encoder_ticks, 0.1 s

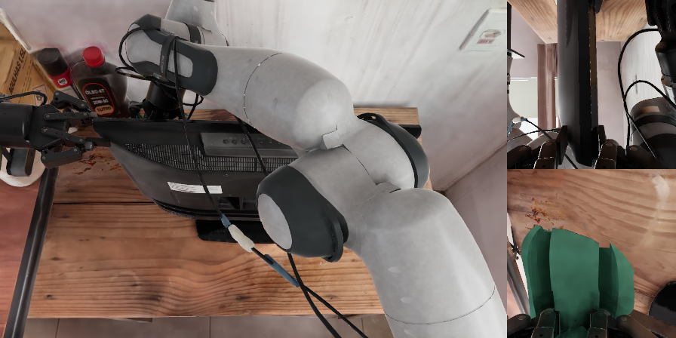R joints 24 66 12 -57 25 109 14, 550 216 156, -43 40 -81, -1 -90 -43, 30. L joints 6 15 22 -129 -64 80 -30, 450 234 379, 1 -98 -20, 100 1 3, 37. Camera 120 -20 975, 40 0 -92, -1 -100 0
2324,2794,2187,1399,2329,3284,2207,30,2114,2217,2303,581,1315,2954,1709,37

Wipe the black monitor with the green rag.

2281,2694,2197,1277,2358,3310,2173,0,2114,2217,2303,581,1315,2954,1709,0
